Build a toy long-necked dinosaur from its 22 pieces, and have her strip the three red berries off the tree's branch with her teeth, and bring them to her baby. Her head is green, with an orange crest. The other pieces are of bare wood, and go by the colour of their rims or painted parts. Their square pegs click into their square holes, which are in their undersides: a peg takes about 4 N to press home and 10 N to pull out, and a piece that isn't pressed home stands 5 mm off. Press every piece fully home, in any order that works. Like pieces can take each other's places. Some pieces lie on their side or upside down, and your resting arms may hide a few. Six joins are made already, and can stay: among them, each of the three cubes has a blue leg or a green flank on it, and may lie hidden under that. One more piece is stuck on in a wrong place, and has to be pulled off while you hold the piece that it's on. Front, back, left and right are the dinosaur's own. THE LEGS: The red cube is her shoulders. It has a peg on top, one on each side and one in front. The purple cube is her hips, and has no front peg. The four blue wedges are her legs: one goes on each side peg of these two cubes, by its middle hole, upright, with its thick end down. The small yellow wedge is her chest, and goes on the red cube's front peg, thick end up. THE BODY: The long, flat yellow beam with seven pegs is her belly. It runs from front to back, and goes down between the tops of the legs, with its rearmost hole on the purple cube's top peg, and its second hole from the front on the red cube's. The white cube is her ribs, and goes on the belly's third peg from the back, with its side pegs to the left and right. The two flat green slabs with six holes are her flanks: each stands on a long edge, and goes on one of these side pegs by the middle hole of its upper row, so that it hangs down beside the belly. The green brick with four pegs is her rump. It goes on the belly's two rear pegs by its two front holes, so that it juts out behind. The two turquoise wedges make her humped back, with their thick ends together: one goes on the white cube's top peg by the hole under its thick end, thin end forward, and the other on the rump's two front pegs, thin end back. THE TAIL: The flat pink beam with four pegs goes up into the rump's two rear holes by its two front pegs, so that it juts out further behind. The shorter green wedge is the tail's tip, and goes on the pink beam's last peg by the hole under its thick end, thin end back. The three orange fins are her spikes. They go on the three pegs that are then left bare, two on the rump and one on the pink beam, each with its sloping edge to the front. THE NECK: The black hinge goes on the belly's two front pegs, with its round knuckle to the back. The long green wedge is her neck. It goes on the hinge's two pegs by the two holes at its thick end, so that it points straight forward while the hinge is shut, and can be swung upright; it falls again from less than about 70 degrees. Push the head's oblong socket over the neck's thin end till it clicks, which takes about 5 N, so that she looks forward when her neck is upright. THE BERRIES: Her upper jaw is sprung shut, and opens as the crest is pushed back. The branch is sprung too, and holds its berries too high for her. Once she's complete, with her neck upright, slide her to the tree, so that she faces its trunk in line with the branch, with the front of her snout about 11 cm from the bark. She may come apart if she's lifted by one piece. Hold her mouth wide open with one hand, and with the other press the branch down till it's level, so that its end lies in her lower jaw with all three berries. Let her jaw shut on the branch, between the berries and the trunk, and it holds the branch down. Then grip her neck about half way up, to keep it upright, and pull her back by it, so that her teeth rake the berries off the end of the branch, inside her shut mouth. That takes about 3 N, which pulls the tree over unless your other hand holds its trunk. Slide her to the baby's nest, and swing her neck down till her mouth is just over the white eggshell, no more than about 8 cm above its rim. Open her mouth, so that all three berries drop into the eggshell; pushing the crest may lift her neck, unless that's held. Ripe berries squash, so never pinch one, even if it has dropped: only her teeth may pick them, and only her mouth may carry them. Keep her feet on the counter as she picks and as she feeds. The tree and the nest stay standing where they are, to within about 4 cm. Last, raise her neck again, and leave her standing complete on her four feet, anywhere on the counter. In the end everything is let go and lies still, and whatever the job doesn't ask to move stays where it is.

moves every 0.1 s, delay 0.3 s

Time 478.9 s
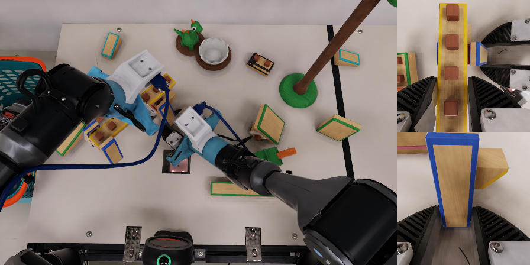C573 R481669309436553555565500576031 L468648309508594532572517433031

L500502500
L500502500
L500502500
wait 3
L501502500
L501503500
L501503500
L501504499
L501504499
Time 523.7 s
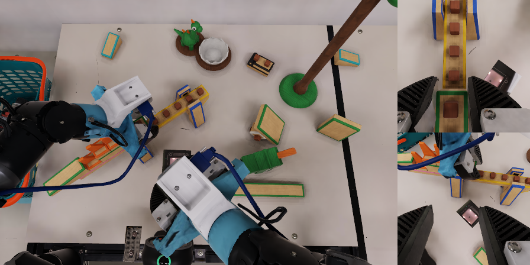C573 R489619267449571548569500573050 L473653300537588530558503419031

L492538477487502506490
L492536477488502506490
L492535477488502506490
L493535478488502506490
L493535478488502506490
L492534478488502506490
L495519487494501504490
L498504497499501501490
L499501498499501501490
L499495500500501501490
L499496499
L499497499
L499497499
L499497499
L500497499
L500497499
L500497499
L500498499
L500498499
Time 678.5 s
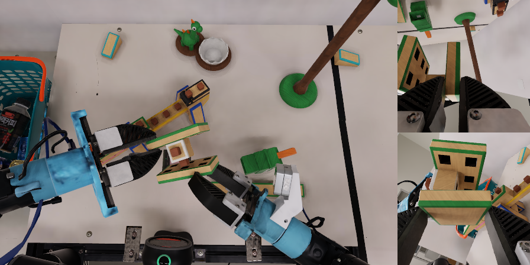C573 R500620269416494554524586546063 L484616282586535536468482593015

hold
hold
hold
hold
hold
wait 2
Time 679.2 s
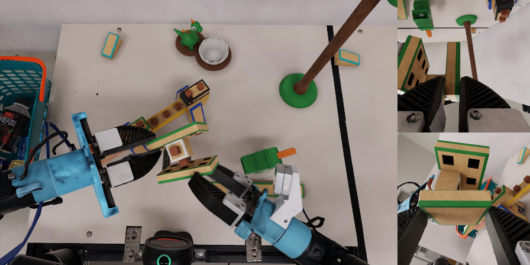C573 R500620269416494554524586546063 L484616282586535536467485593015

hold
L501501498
L501501497
L501502495
L501503494499499500490
L501502494
L501502496
L501502497
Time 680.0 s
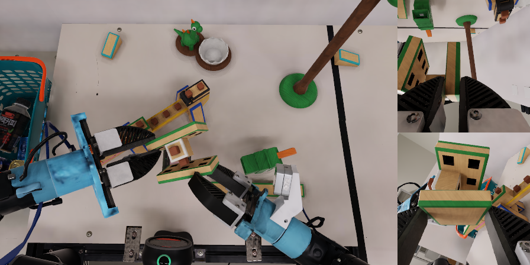C573 R500620269416494554524586546063 L484616281587535536467487593015

L501502498
L500503498
L500504497
L499504498
L499505498
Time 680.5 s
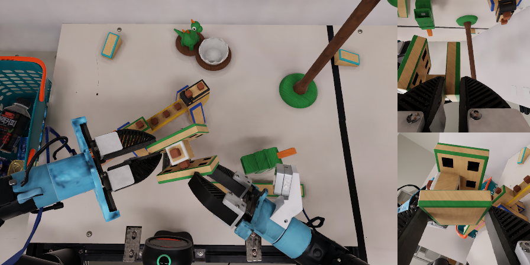C573 R500620269416494554524586546063 L484616281586535537465488593015

L499505498
L499505498
L498505498
L499504498
L499503499
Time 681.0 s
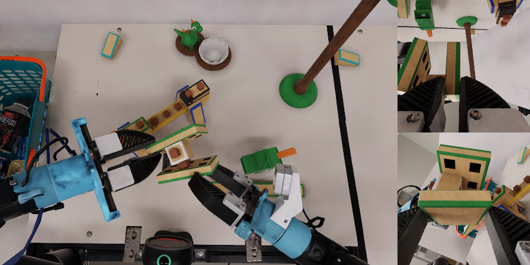C573 R500620269416494554524586546063 L484617281586535538464488593015

L499502499
L500502498
L500503498
L500503498
L500503498
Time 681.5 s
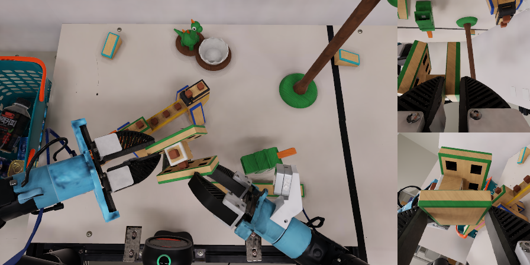C573 R500620269416494554524586546063 L483618281586534537465488593015

L500503498
L500502499
L500502499
L500502499
L500503499
L500503499
L500502499
L500502499
L500503499
L500502499503502502490
L500501499505503503490
L501500499507504504490
L501499498508504505490
L502498499509505505490
L502498499510505506490
L502497499511505506490
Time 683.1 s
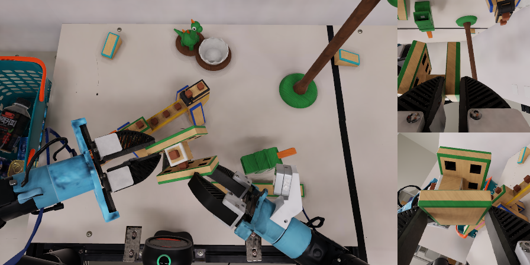C573 R500620269416494554524586546063 L484617280586534537466483593015

L502497499510505506490
L502497499510504506490
L502497499509504506490
L502497499508504505490
L502497498508504504490
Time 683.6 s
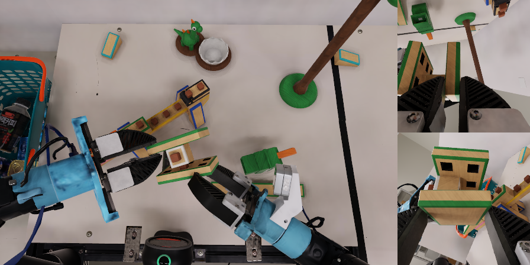C573 R500620269416494554524586546063 L484616280586535536472473592015

L502498498506503503490
L502499498504502503490
L501499498503502502490
L501499498503502502490
L501499498503502502490
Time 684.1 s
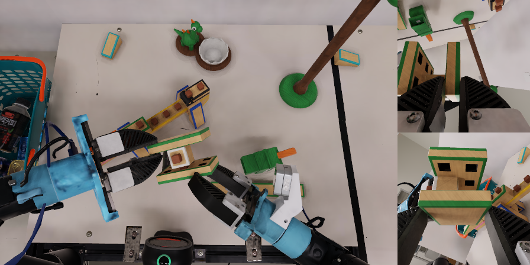C573 R500620269416494554524586546063 L485615280586535536475467591015

L501499498503502502490
L501499498503502502490
L501499498503502502490
L501500498502502502490
L501500498
L501500498
L501501498
L501501498
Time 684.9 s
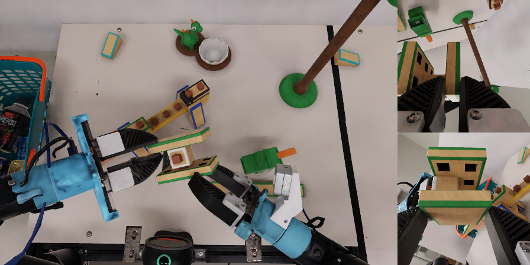C573 R500620269416494554524586546063 L485615280586536536477464590015

L501501498
L501501498
L501501498
L501501498
R500499500 L502502493
R501498501 L504504489500502499490
R501497502500501501490 L507506482498506499490
R501495504 L510508477495509499490
R502491506500503503490 L513509472494511499490
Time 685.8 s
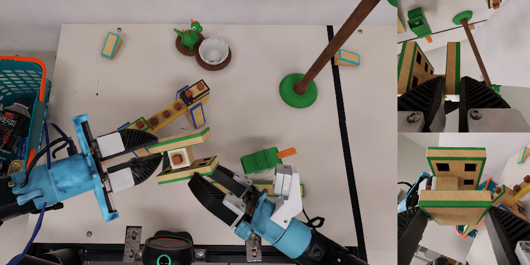C573 R500620269416494554524586546063 L485615280586536537477462590015

R502488508501503504490 L515511467493513499490
R502487508501503504490 L515511466493514499490
R502485509501503505490 L516512463493516499490
R502485509501503505490 L516512463493515499490
R502485508501503505490 L516512463494515500490
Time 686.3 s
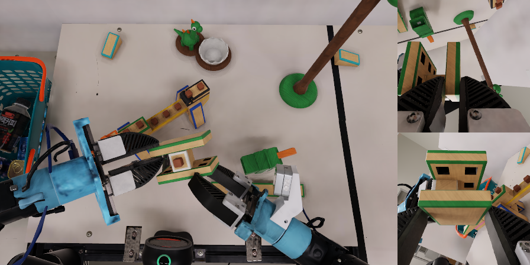C573 R500620269416494554524586546063 L485615279586536537477463590015

R502485508501503505490 L515511464494516500490
R501485508501503505490 L515511463494516499490
R501485508501503505490 L515511463494516499490
R501485508501503505490 L515511463494516500490
R501489505501502503490 L511508472495512500490
R500493503500501502490 L508505479497509500490
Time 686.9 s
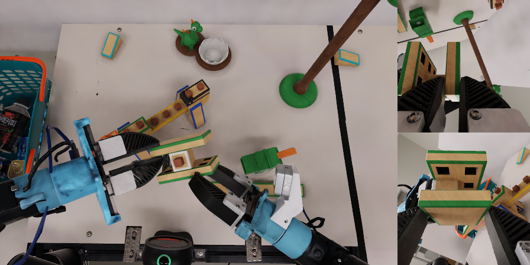C573 R500620269417494555524586546063 L486615279586535537476463590015

R500495502 L506504484497507499490
R500497501500500501490 L504503488498505499490
R500498500 L503502491499504500490
R500498500 L502501494499503500490
R500499500 L501500496
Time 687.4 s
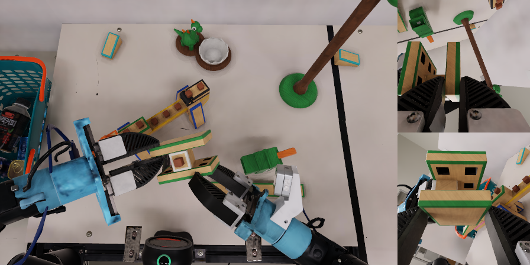C573 R500620269417494555524586546063 L485615279586535537477463590015

R500499500500500500490 L500499498499502499490
L499499501500501500490
L499499504
R500501501 L499499505
L499499504
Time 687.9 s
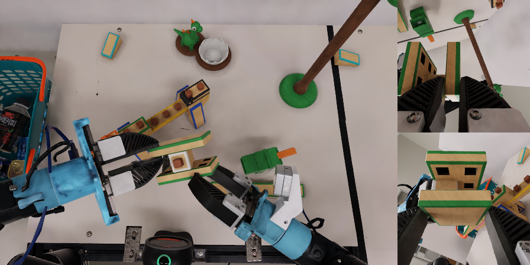C573 R500620268416494555524586546063 L485615279586535536477463590015

L499500504
L499500504
L499500503
L499500503
L499500503
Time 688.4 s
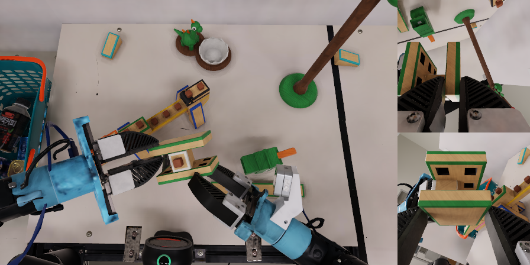C573 R500620269417494555524586546063 L485615279587536535479463590015

L499500503
L498500503
L499500503
L499500502
L499500502
L499499502
L499499502
L499499502
L500499502
L500499502
L499499502
L499499503500498499514
L498499503500498499509
L492497500500498500506
L485494497
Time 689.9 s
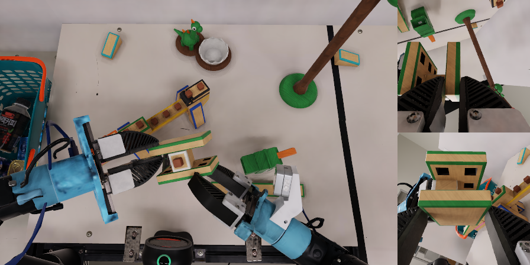C573 R500620269417494555524586546063 L485615279587536535479463591017

L477490492500497500500
L473488489501496500500
R503495513498505498490 L481490490505499503540
R507491527497510497490 L491494493510503506540
R512488538495514495490 L497496496514506508540
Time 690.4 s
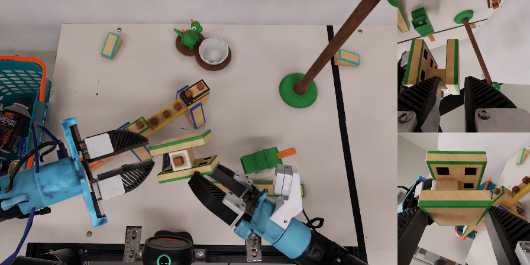C573 R500620269417494555524586545063 L479612277586535537477462590024

R516485542494516496490 L498496499516506509524
R513487532495513497490 L498497500514505507511
R515485530492512497490 L498496500515505508500
R517482532489513497490 L498496499517506509500
R513484524492509498490 L498497500513504507500
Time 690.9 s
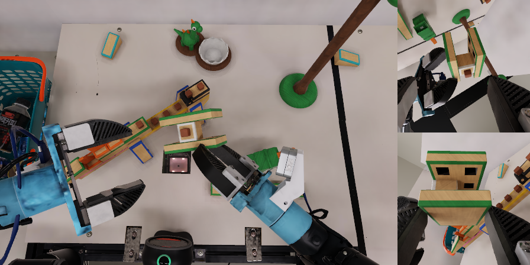C573 R504618283429506570539587532063 L477610274585538536489445583080

R510476516489505500490 L499497499514506508500
R508467511485502502490 L499497498516507509500
R503469500485497500490 L499497497520508511500
R500478490487495497490 L499497497521509512500
R500490488492492498490 L499497498514506508500
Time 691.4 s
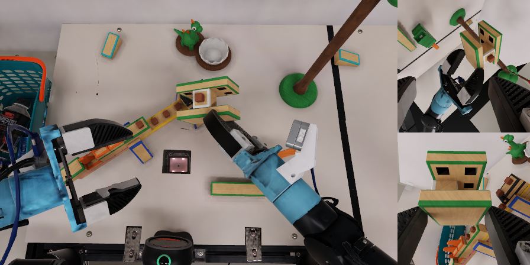C573 R508612292437520575543589513063 L477609273584540536502431572080

R499507483496489495490 L499497499514505507500
R498518477500486492490 L499498498515506508500
R497516478502487493490 L499498499513505507500
R494520473503484492490 L498498499515505508500
R492521469503482492490 L498498498517506509500
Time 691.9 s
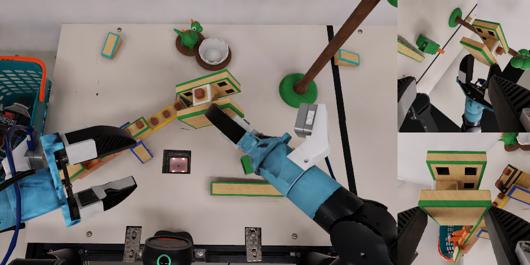C573 R508611288432534565549587507063 L477608271583543535520418553080

R492513475502486495490 L499498499514505507500
R488505472502484498490 L499498499515506508500
R484500470502481501490 L499497499516507509500
R480491467504478505490 L499497498519508511500
R479485467506478507490 L499498498519508511500
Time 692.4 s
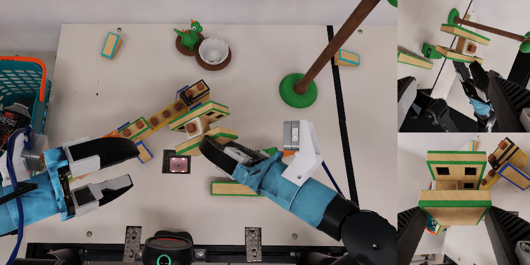C573 R506619280425539553556581518063 L477608270582545535532413536080

R484485475505484507490 L498498499515505507500
R490490484502490505490 L498498501516505507500
R495495490500495503490 L498498501518506509500
R496497493499497502490 L498499501520507510500
R497498494499497502490 L497499502521507511500
